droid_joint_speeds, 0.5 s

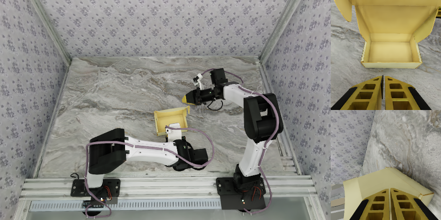R joints 11 108 68 -22 -62 10, 364 -82 118, 4 90 -43, 34 -41 -84, 0. L joints -83 110 74 -54 -56 -91, 188 -17 100, 82 12 -56, 17 -99 3, 1. Camera -186 15 942, 52 -1 -86, -1 -100 0

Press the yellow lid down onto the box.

[0.04, -0.21, -0.27, 0.10, 0.15, 0.06, 1.00, 0.01, 0.09, 0.17, -0.05, 0.16, 0.02, 1.00]
